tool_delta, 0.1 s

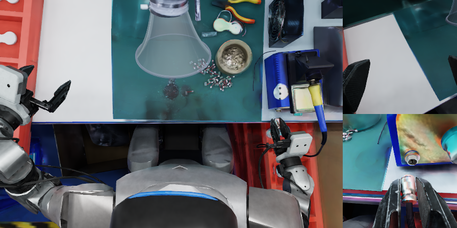R 272 716 -23, -13 45 88, 99 11 9, 15. L -270 531 76, 34 61 71, 92 -4 -40, 82. Camera 734, -3 100 0, 100 3 0

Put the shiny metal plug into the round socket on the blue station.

R505506498499501499485
